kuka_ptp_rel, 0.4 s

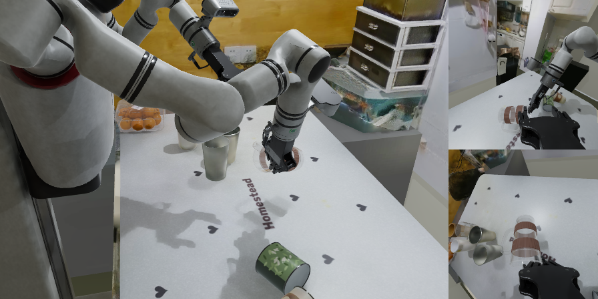R joints 59 107 -90 -58 -123 -88 187, 406 -34 140, 5 44 -90, 39 -84 -38, 5. L joints -20 -107 83 124 119 83 -175, 357 43 286, 46 -68 -57, -74 -65 17, 63. Camera 122 -790 634, 19 85 -49, 98 -21 0

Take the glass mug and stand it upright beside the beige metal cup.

R: PTP_REL {A1 1.52, A2 -0.14, A3 1.89, A4 -5.33, A5 -1.43, A6 -7.81, A7 20.64}
R: GRIP(0.0)
